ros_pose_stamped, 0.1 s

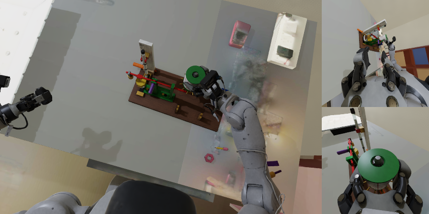R 576 -37 199, 47 87 -17, 88 -48 -1, 84. L 335 439 304, 74 -63 -24, -14 -49 86, 32. Camera 242 4 1031, 21 6 -98, 26 -97 0
right_pose: {position: {x: 0.5764, y: -0.0369, z: 0.1986}, orientation: {x: -0.657, y: -0.388, z: -0.553, w: 0.334}}
right_gripper: {position: 0.0835}
left_pose: {position: {x: 0.3354, y: 0.4389, z: 0.3041}, orientation: {x: 0.774, y: 0.149, z: 0.384, w: 0.482}}
left_gripper: {position: 0.0317}

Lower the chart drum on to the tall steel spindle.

right_pose: {position: {x: 0.5755, y: -0.0370, z: 0.1940}, orientation: {x: -0.656, y: -0.389, z: -0.554, w: 0.335}}
right_gripper: {position: 0.0446}
left_pose: {position: {x: 0.3354, y: 0.4389, z: 0.3040}, orientation: {x: 0.774, y: 0.149, z: 0.384, w: 0.481}}
left_gripper: {position: 0.0320}
